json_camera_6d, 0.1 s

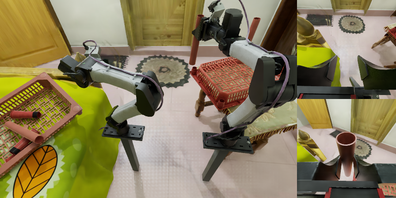R 241 -338 798, -48 -62 62, 87 -38 30, 33. L -211 -127 791, 20 -48 86, 98 5 -20, 63. Camera 720, -7 -68 -73
{"right": {"position": [0.241, -0.338, 0.798], "rotation": [-0.053, -0.689, -0.723, 0.875, -0.381, 0.299], "gripper": 0.033}, "left": {"position": [-0.211, -0.127, 0.791], "rotation": [-0.051, -0.878, -0.476, 0.977, 0.054, -0.204], "gripper": 0.063}}

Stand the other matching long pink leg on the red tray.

{"right": {"position": [0.285, -0.331, 0.801], "rotation": [-0.060, -0.706, -0.706, 0.933, -0.292, 0.212], "gripper": 0.000}, "left": {"position": [-0.230, -0.107, 0.779], "rotation": [-0.070, -0.905, -0.420, 0.990, -0.010, -0.144], "gripper": 0.067}}
